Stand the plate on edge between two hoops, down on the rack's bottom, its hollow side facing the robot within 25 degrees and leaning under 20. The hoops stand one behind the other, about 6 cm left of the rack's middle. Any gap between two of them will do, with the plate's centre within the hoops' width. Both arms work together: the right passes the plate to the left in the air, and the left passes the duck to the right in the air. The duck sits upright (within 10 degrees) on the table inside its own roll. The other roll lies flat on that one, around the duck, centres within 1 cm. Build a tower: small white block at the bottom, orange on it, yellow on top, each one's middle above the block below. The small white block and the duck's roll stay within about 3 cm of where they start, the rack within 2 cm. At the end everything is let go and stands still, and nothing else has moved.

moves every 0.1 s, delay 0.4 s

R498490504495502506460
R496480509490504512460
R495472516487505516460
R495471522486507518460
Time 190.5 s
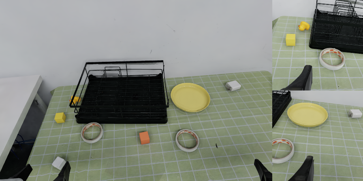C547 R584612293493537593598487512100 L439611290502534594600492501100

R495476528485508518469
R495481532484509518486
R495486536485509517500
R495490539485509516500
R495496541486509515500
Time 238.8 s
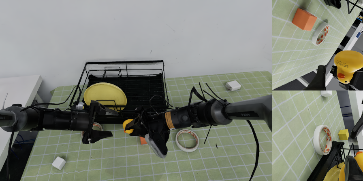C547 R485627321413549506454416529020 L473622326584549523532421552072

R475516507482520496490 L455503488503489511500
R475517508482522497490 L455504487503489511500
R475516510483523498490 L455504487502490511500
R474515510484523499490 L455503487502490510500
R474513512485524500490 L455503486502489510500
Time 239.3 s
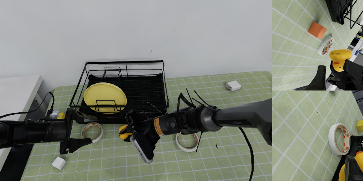C547 R478633320421560511455429554020 L456621321575555537530422555072

R474512513486524501490 L455503486502489511500
R475510514487525502490 L455503486502489511500
R476509514487525503490 L455503486502489511500
R477507515488525504490 L455503486502489511500
R477507515489525505490 L455504485502489511500
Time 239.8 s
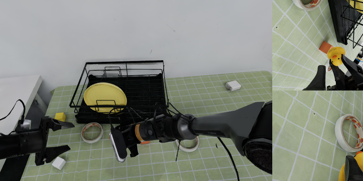C547 R468639323428566522472444578020 L438621315561561550528424558072

R478506516489525506490 L455503485501490511500
R479505515490525507490 L455503485501490510500
R480504515490525509490 L454503485501489511500
R481503516491524510490 L452502486502489511500
R482501516493524510490 L451501486502489512500
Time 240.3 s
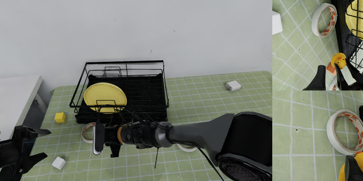C547 R459643329435568535502456590020 L420621310545565561527425560072

R483501517493523510490 L451500486501489512500
R489500512496516507490 L465501491500493509500
R489499511495516508490 L479502495499496506500
R488499513494518510490 L489502497499499504500
R486498515494521512490 L492503498499500503500
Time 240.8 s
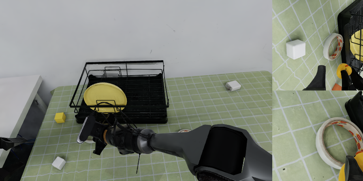C547 R451645335442566548536469588020 L404621304528567569525426562072

R486498515493522514490 L493502499
R487498515493521514490 L493502499
R489497514494519514490 L494502499
R492497511496515511490 L496502499
R495501507497511508490 L498501499
